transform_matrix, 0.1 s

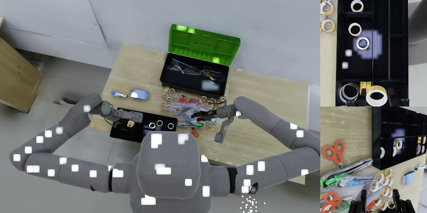R 314 -150 128, 3 70 -72, 10 71 70, 45. L 280 204 122, -3 -39 -92, -99 14 -3, 38. Camera -9 24 1211, 33 2 -94, 1 -100 -2
right matrix: -0.994 0.103 0.030 0.314 0.095 0.710 0.698 -0.150 0.051 0.697 -0.715 0.128; gripper: 0.045
left matrix: -0.143 -0.989 -0.027 0.280 -0.911 0.142 -0.388 0.204 0.387 -0.030 -0.921 0.122; gripper: 0.038

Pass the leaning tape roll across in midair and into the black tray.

right matrix: -0.993 0.114 0.043 0.317 0.116 0.783 0.611 -0.165 0.036 0.612 -0.790 0.125; gripper: 0.046
left matrix: -0.164 -0.986 -0.017 0.269 -0.956 0.163 -0.242 0.227 0.241 -0.024 -0.970 0.113; gripper: 0.022
